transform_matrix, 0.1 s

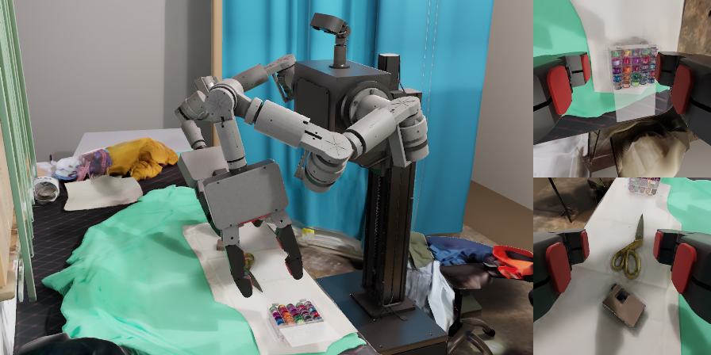R 377 137 109, -19 79 -58, 97 23 0, 106. L 420 510 131, -23 10 -97, -96 14 25, 106. Camera 856 1679 849, -32 -88 -34, -94 34 0
right matrix: -0.138 0.973 -0.186 0.377 0.562 0.232 0.794 0.137 0.815 0.005 -0.579 0.109; gripper: 0.106
left matrix: -0.155 -0.960 -0.234 0.420 -0.986 0.135 0.097 0.510 -0.062 0.246 -0.967 0.131; gripper: 0.106

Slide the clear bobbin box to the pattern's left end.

right matrix: -0.129 0.975 -0.183 0.380 0.549 0.224 0.805 0.109 0.826 0.003 -0.564 0.131
left matrix: -0.157 -0.959 -0.236 0.418 -0.986 0.138 0.097 0.509 -0.060 0.248 -0.967 0.129
